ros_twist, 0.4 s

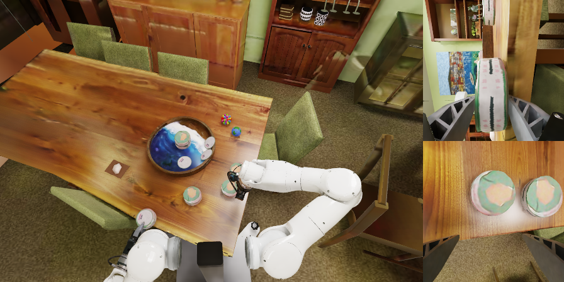R 344 -145 129, 19 5 -98, 91 -39 15, 81. L 197 368 16, 95 -32 -3, -3 1 -100, 35. Camera -117 -8 1259, 56 1 -83, -1 -100 -2

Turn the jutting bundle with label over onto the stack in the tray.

right_twist: {linear: {x: 0.000, y: 0.000, z: 0.000}, angular: {x: 0.00, y: 0.00, z: 0.00}}
right_gripper: {position: 0.081}
left_twist: {linear: {x: 0.013, y: -0.004, z: 0.042}, angular: {x: -0.05, y: 0.03, z: 0.01}}
left_gripper: {position: 0.000}
